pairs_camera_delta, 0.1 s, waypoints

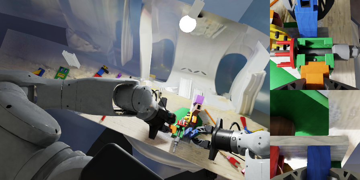R 222 169 868, -67 1 74, -33 89 -31, 22. L 127 136 851, 53 45 71, -34 89 -31, 13. Camera 972, 0 -33 -94

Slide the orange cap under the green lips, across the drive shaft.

R: position x=+0 y=+0 z=+0 rotation rx=-0.1 ry=-0.1 rz=-0.6 grip=-22 | L: position x=+7 y=+2 z=-1 rotation rx=+0.0 ry=+0.1 rz=+0.0 grip=-13
